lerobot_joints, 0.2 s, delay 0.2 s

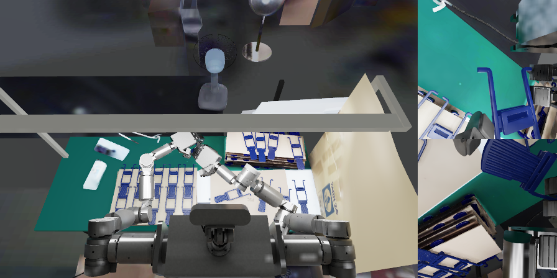R joints -70 111 -151 90 154 45 -6, 476 38 222, 28 -27 -92, -93 -33 -18, 98, tips -59 -40 149, -90 -151 147, -65 -170 144, -6 -90 64. L joints -113 -93 -97 76 -73 -60 -88, 573 135 206, 1 -1 -100, 88 -47 1, 58, tips -57 79 132, -69 146 128, -46 169 130, -11 105 33. Camera -133 18 1370, 55 2 -84, 1 -100 -1
{"right_j1.pos": -70.5, "right_j2.pos": 110.8, "right_j3.pos": -150.6, "right_j4.pos": 90.3, "right_j5.pos": 153.8, "right_j6.pos": 45.3, "right_j7.pos": -5.9, "right_grip.pos": 79, "right_thumb_x.pos": -58.9, "right_thumb_y.pos": -39.8, "right_thumb_z.pos": 149.3, "right_index_x.pos": -89.9, "right_index_y.pos": -150.9, "right_index_z.pos": 147.1, "right_middle_x.pos": -65.3, "right_middle_y.pos": -169.8, "right_middle_z.pos": 144.3, "right_ring_x.pos": -5.6, "right_ring_y.pos": -90.0, "right_ring_z.pos": 64.1, "left_j1.pos": -112.7, "left_j2.pos": -92.7, "left_j3.pos": -97.1, "left_j4.pos": 76.3, "left_j5.pos": -73.4, "left_j6.pos": -60.5, "left_j7.pos": -88.1, "left_grip.pos": 45, "left_thumb_x.pos": -57.2, "left_thumb_y.pos": 78.6, "left_thumb_z.pos": 131.6, "left_index_x.pos": -69.1, "left_index_y.pos": 145.6, "left_index_z.pos": 127.8, "left_middle_x.pos": -45.9, "left_middle_y.pos": 169.3, "left_middle_z.pos": 129.9, "left_ring_x.pos": -11.0, "left_ring_y.pos": 105.0, "left_ring_z.pos": 32.8}

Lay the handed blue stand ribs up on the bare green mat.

{"right_j1.pos": -74.8, "right_j2.pos": 107.2, "right_j3.pos": -148.6, "right_j4.pos": 101.7, "right_j5.pos": 153.1, "right_j6.pos": 48.4, "right_j7.pos": -9.3, "right_grip.pos": 85, "right_thumb_x.pos": -59.0, "right_thumb_y.pos": -37.4, "right_thumb_z.pos": 149.9, "right_index_x.pos": -92.2, "right_index_y.pos": -154.3, "right_index_z.pos": 147.3, "right_middle_x.pos": -67.6, "right_middle_y.pos": -173.4, "right_middle_z.pos": 144.3, "right_ring_x.pos": -5.7, "right_ring_y.pos": -90.0, "right_ring_z.pos": 63.9, "left_j1.pos": -111.2, "left_j2.pos": -96.9, "left_j3.pos": -95.9, "left_j4.pos": 78.0, "left_j5.pos": -59.8, "left_j6.pos": -51.1, "left_j7.pos": -97.2, "left_grip.pos": 30, "left_thumb_x.pos": -57.6, "left_thumb_y.pos": 78.2, "left_thumb_z.pos": 132.1, "left_index_x.pos": -69.1, "left_index_y.pos": 145.7, "left_index_z.pos": 127.8, "left_middle_x.pos": -45.9, "left_middle_y.pos": 169.3, "left_middle_z.pos": 129.9, "left_ring_x.pos": -11.1, "left_ring_y.pos": 105.0, "left_ring_z.pos": 32.3}
